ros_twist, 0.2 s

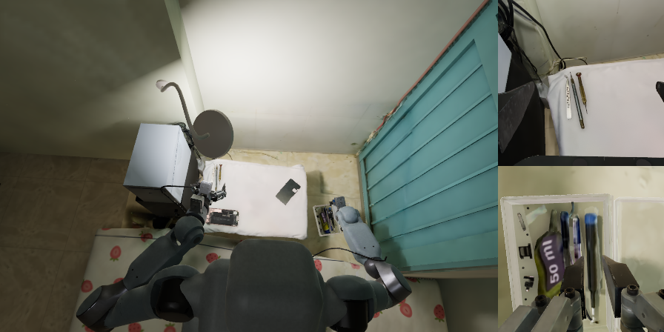R 414 -413 67, 27 -7 -96, 20 -97 13, 17. L 425 209 472, 82 -12 -56, -16 -99 -2, 101. Camera 35 45 1596, 38 1 -92, 6 -100 1

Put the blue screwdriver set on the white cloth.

right_twist: {linear: {x: -0.005, y: 0.001, z: 0.002}, angular: {x: -0.01, y: -0.04, z: -0.01}}
right_gripper: {position: 0.017}
left_twist: {linear: {x: 0.000, y: 0.000, z: 0.000}, angular: {x: 0.00, y: 0.00, z: 0.00}}
left_gripper: {position: 0.101}
